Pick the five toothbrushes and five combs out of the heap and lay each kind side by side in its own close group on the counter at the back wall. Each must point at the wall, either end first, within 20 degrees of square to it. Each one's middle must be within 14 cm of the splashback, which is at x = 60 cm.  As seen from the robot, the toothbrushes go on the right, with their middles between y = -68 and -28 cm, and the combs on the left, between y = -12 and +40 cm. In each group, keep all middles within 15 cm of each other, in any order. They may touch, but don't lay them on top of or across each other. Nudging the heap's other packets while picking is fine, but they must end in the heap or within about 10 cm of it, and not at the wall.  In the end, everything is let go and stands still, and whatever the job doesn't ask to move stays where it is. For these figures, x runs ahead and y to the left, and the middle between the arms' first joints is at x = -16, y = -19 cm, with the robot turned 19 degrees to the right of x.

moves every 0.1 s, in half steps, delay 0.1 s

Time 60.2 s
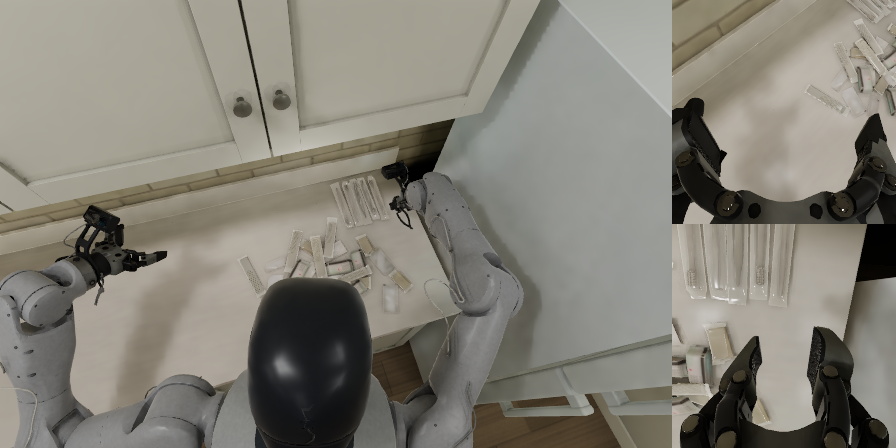C563 R561752399484591539594502535044e582669299 L398703340539557572590494457121e369717233

L622474532489520473500e480434539
L628480533483518470500e483424548
L632488534475512469500e487418555
L632502534469508472500e494414562
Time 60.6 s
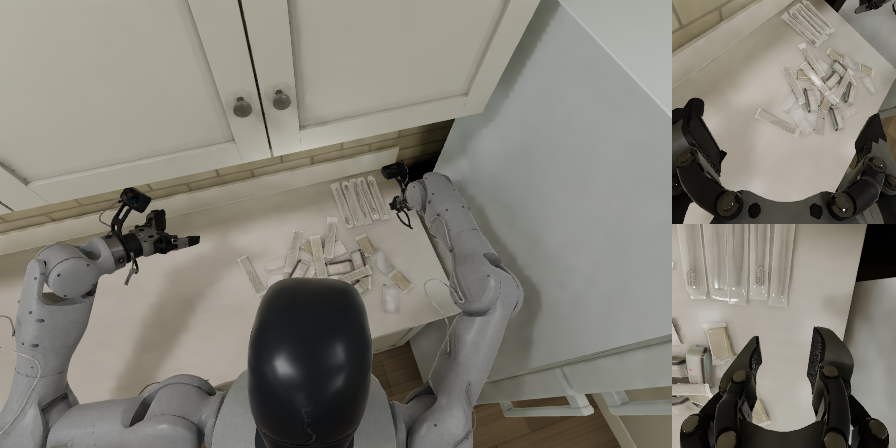C563 R561752399484591539594502535044e582669299 L426696347561551560579467448121e365702242

L628520535464502475500e501412567
L619540535457494478500e511412571
L611562536452488483500e522414578
L593582534451482491500e531414579
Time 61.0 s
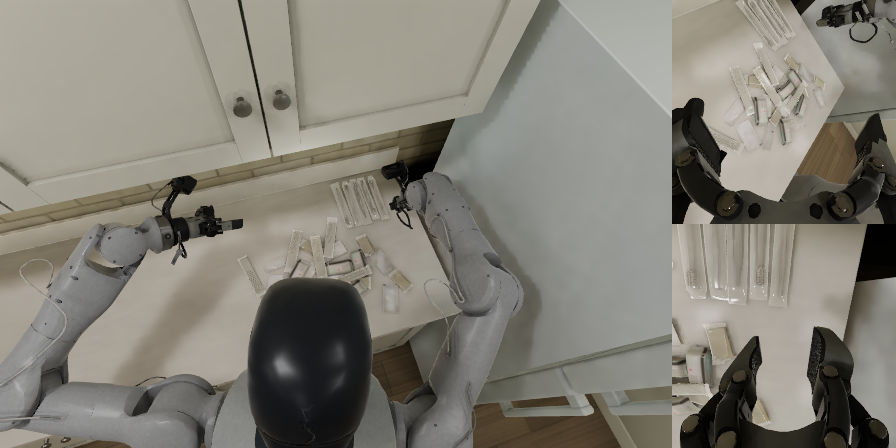C563 R561752399484591539594502535044e582669299 L449701354569554549572442462121e366687254

L577604531451476501500e541418581
L559630522449470511500e552426581
L539644510451468519500e560434581
L517652497454468528500e564442578
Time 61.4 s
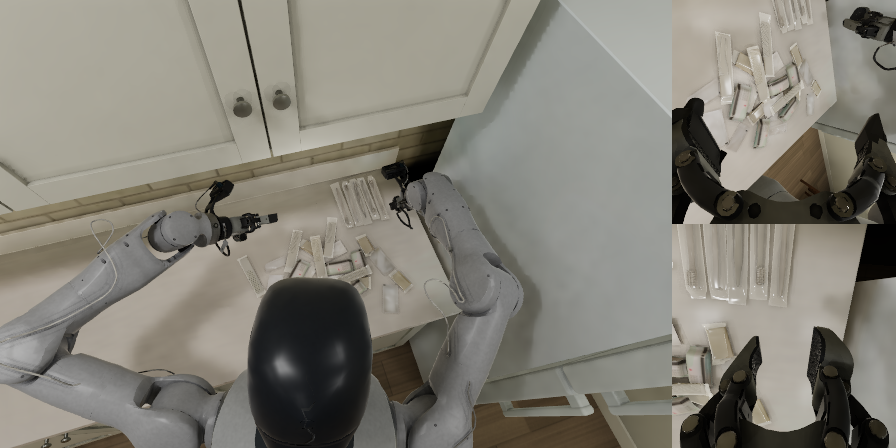C563 R561752399484591539594502535044e582669299 L463722360560569541576435499121e375671270

L495652485457470534500e571450573
L477644473462472539500e575458567
L460632464467474543500e574466559
L451614458471478543500e573474553
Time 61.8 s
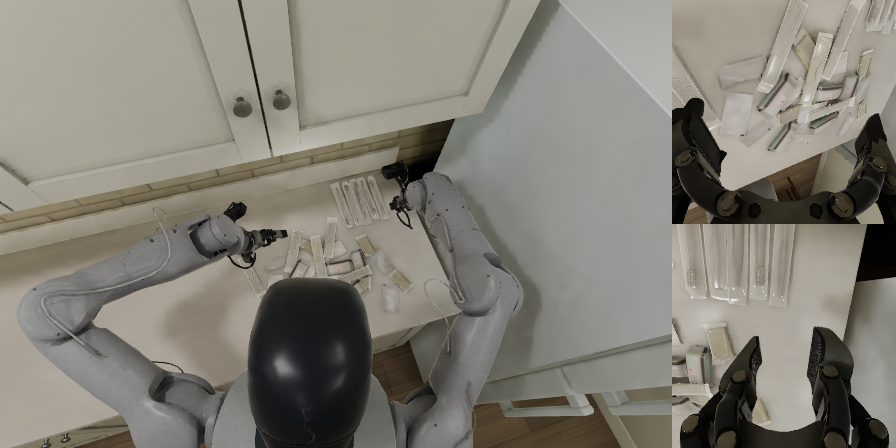C563 R561752399484591539594502535044e582669299 L461751357532591528585460533121e388661284

L446596455476480542500e571480546
L445576459480484541500e564486539
L446558461483488535500e555490533
L457542469488492528500e544494525
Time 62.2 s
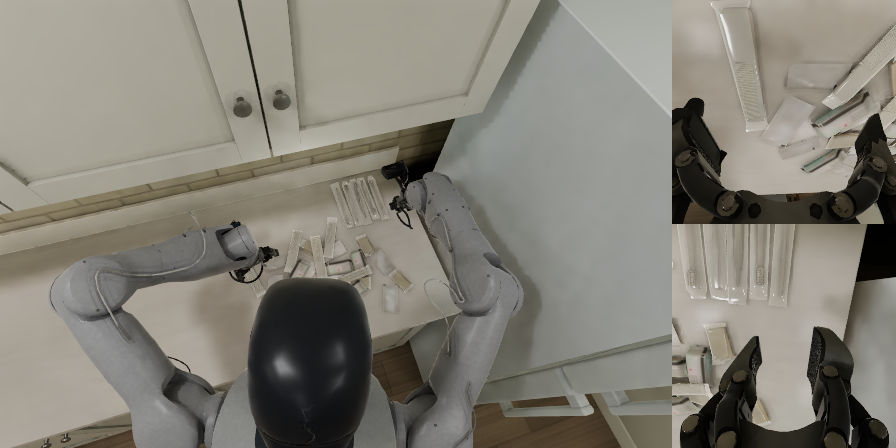C563 R561752399484591539594502535044e582669299 L450769349501599515587492549121e401657293

L466528477492496523500e533496517
L481516484493498513500e520498510
L491508494e509500504
L496504499
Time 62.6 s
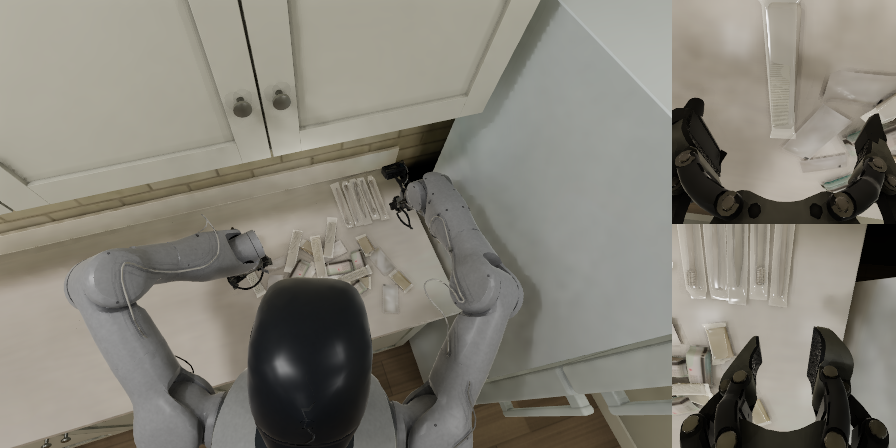C563 R561752399484591539594502535044e582669299 L444774345488599509585506552121e407656296

hold
hold
hold
L498504502500500500460
L495506503500502500460
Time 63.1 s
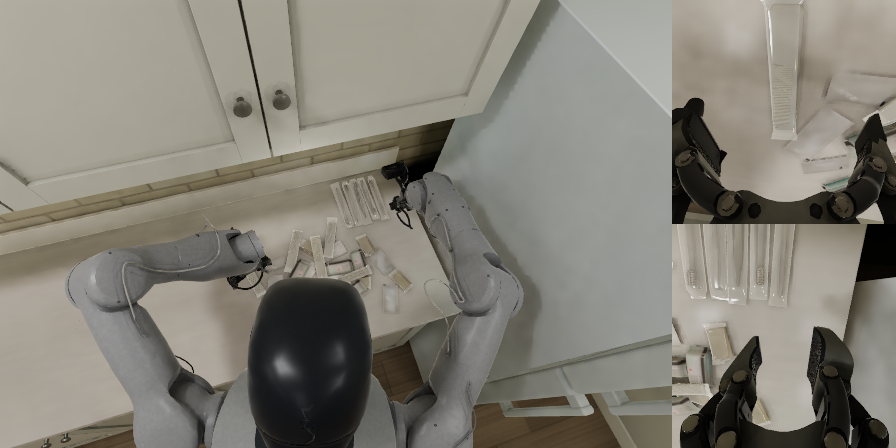C563 R561752399484591539594502535044e582669299 L444774345488599509585506552115e408656297

L495508503500502500460e526486501
L495508503500502500460e532480502
L491504506502502502469
L490504508502502502483
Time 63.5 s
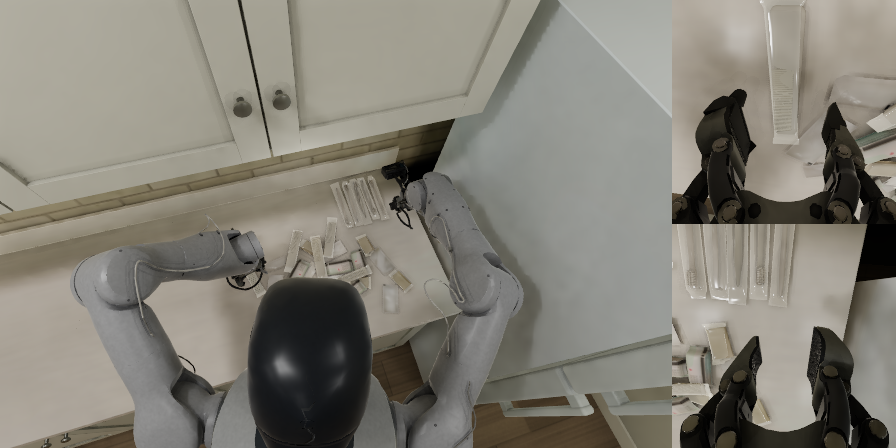C563 R561752399484591539594502535044e582669299 L443776345488599509586506551057e411655297

L493506507
L495508505500502500500e520492502
L498510502e524492503
L496506501
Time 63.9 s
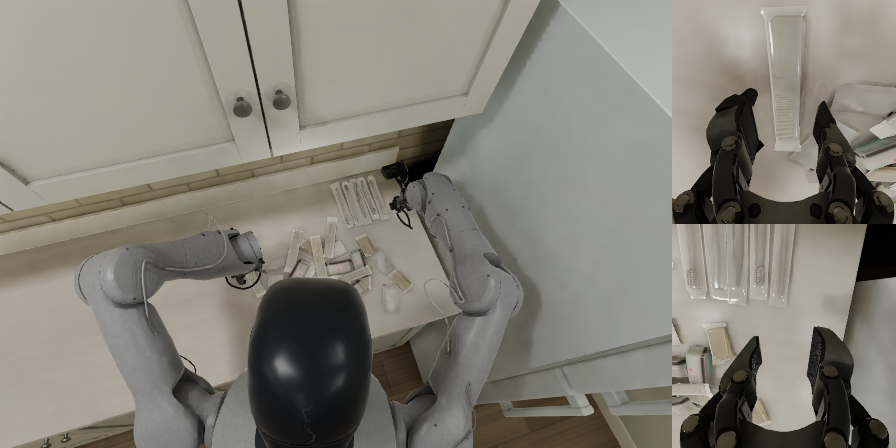C563 R561752399484591539594502535044e582669299 L442778346488599509586506550047e413654298

L498508502
L500510502
L500512500
L502510500
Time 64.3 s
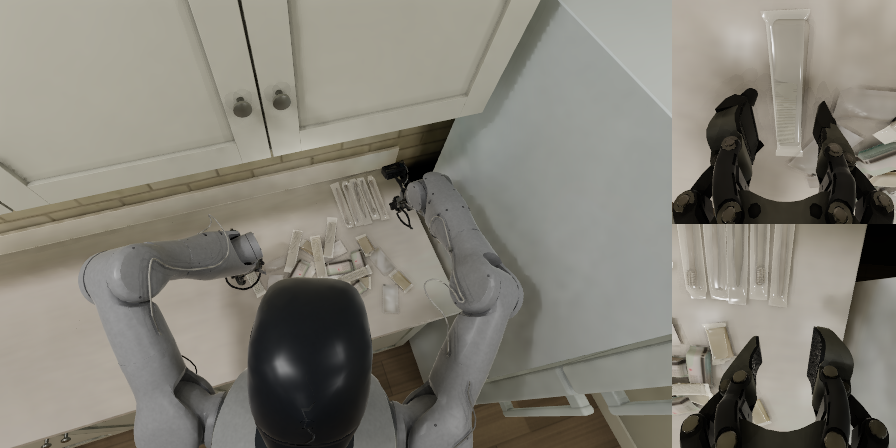C563 R561752399484591539594502535044e582669299 L442779346488599509586506550047e415654299

L500510500e513500505
L500510500e513500505
L498510500
L500510500
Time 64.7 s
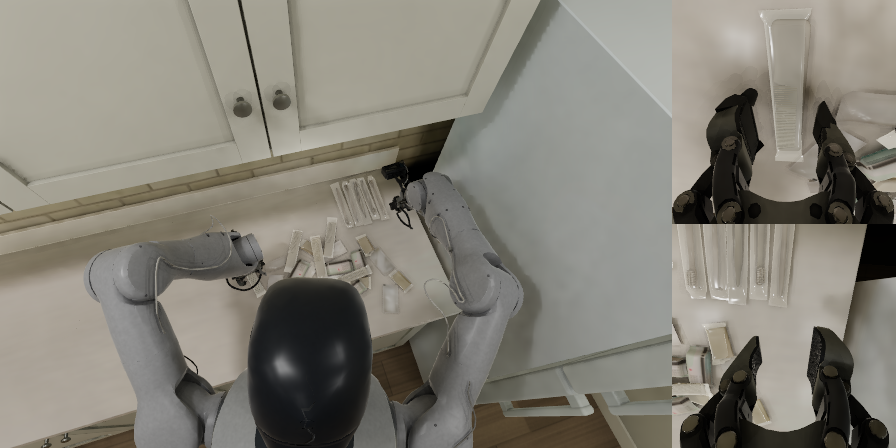C563 R561752399484591539594502535044e582669299 L442781346488599509586506550047e417655300

L500506500
L500506500
L502508502
L502508500
